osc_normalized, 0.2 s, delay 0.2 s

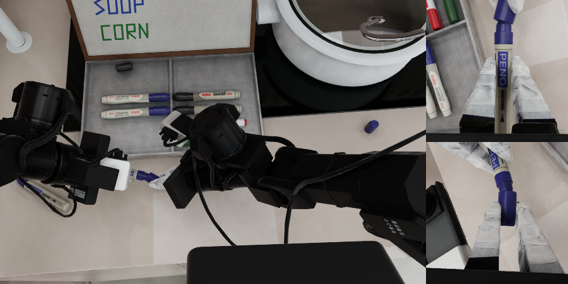R 257 127 88, 8 80 -59, 73 -46 -51, 16. L 271 181 87, 10 -57 -82, -93 24 -28, 15. Camera 99 39 684, 35 -1 -94, -3 -100 0

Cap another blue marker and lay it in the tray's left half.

[-0.022, 0.024, -0.006, -0.007, -0.001, 0.148, 1.00, 0.004, 0.001, -0.001, 0.000, 0.000, 0.000, 1.00]
